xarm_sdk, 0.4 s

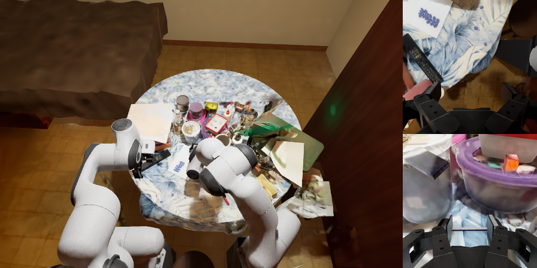R 605 -12 18, 84 -15 -53, -18 -98 -1, 48. L 324 274 297, -4 0 -100, -100 -1 4, 85. Camera -126 4 1250, 56 -1 -83, -2 -100 0
right.set_servo_cartesian([604.7, -11.5, 18.3, -179.3, -58.2, -10.9])
right.set_gripper_position(476)
left.set_servo_cartesian([324.0, 273.5, 296.8, 177.6, 0.2, -89.4])
left.set_gripper_position(849)

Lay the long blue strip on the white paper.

right.set_servo_cartesian([601.4, -11.1, 21.6, -179.2, -57.8, -11.0])
right.set_gripper_position(470)
